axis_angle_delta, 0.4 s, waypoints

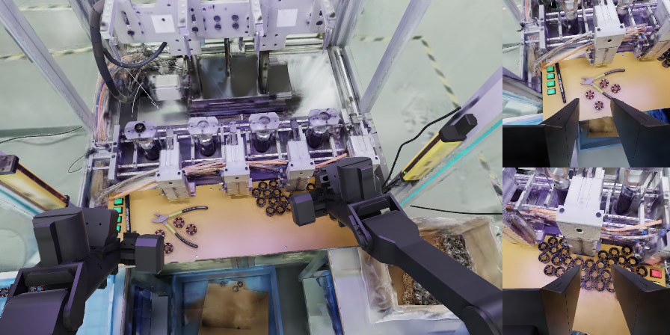R 413 -169 167, 63 11 -77, 18 -98 0, 29. L 330 240 233, 61 -8 -79, -14 -99 0, 31. Camera 149 22 832, 45 -5 -89, -9 -100 1

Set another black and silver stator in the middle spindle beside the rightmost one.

right position: -1.3 7.5 -11.3; rotation: 0.33 -0.74 0.59 2.3; gripper: 3.1
left position: 0.0 0.0 0.0; gripper: 3.1
